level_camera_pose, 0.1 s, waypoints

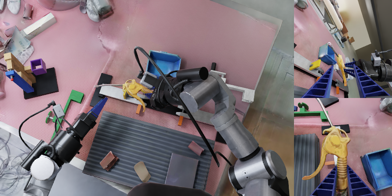R 3 952 345, -59 75 29, 38 -6 92, 23. L -149 897 292, 54 6 84, 39 -90 -18, 47. Camera 1105, 0 95 32, 100 0 0
R501738336441575529538494592023 L463724323554506584539410482047

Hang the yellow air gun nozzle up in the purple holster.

R500735337438572532541495591000 L466725322554506584538409482047
